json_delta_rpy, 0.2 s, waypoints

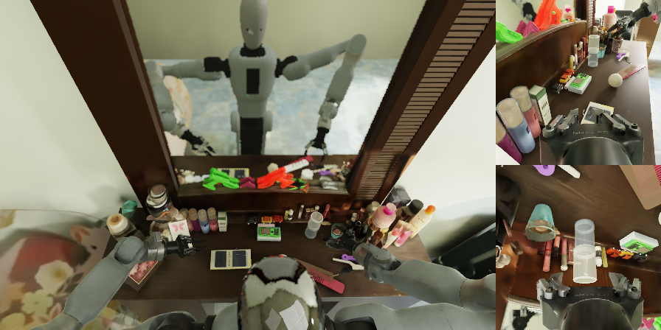R 434 -312 170, 75 35 -57, -42 91 0, 81. L 376 220 178, 33 -80 -50, -92 -38 0, 25. Camera -99 54 1228, 65 -1 -76, -1 -100 1

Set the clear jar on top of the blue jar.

{"done": true}
